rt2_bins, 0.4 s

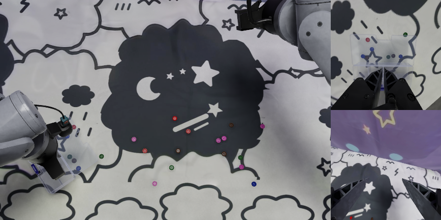R 553 -196 209, 55 9 -83, 18 -98 2, 78. L 297 242 36, 0 -1 -100, -81 -59 1, 2. Camera 154 4 865, 29 -1 -96, 0 -100 1

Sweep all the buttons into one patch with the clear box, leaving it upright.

0 128 128 128 128 128 128 0 138 142 130 130 128 74 255
